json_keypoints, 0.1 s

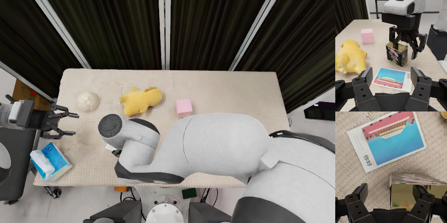R 365 171 71, 3 2 -100, 79 -61 1, 72. L 419 383 177, 0 -93 -38, -100 0 0, 60. Camera 220 7 871, 36 0 -93, 3 -100 1
{"right": {"points": [361.7, 168.0, 191.2, 328.4, 198.7, 70.9, 401.1, 142.6, 71.5]}, "left": {"points": [419.7, 494.0, 222.2, 379.2, 383.0, 177.1, 459.0, 382.6, 177.0]}}

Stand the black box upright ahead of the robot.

{"right": {"points": [357.3, 168.1, 191.2, 320.0, 195.5, 71.3, 394.3, 141.2, 71.1]}, "left": {"points": [419.4, 493.9, 222.3, 378.9, 382.8, 177.2, 458.9, 382.6, 177.0]}}
